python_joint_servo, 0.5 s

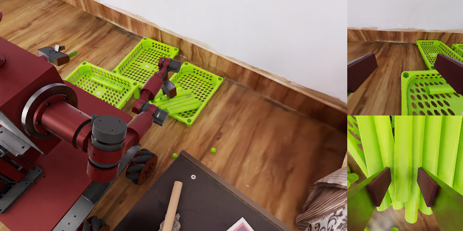R joints 150 -102 -85 -25 -12 80 32, 609 -179 104, 9 -2 -100, -39 -92 -2, 40. L joints -65 -92 104 -131 25 37 -17, 475 429 271, 94 1 -33, 2 -100 1, 92. Camera -158 -702 1229, 48 30 -82, 53 -85 0
right.servo_j([2.611, -1.775, -1.478, -0.443, -0.216, 1.400, 0.555])
right.gripper.move(0.040)
left.servo_j([-1.127, -1.600, 1.822, -2.287, 0.430, 0.652, -0.305])
left.gripper.move(0.092)

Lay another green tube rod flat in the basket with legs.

right.servo_j([2.610, -1.776, -1.478, -0.441, -0.217, 1.399, 0.564])
right.gripper.move(0.000)
